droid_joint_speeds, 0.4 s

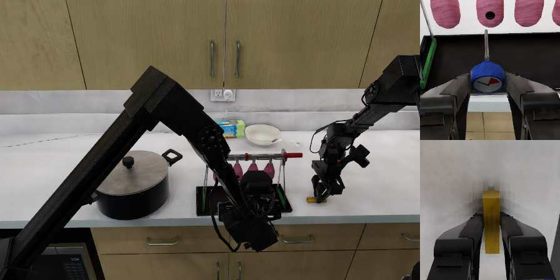R joints -4 49 -3 -1 43 85, 473 -334 14, 0 -1 -100, -100 1 0, 14. L joints -64 46 16 -78 -64 29, 366 -60 112, 94 3 -33, 3 -100 -1, 29. Camera -189 44 591, 88 -3 -47, -3 -100 0

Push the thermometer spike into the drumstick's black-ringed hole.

[0.00, 0.00, 0.00, 0.00, 0.00, 0.00, 0.40, 0.00, 0.00, 0.00, 0.00, 0.00, 0.00, 1.00]
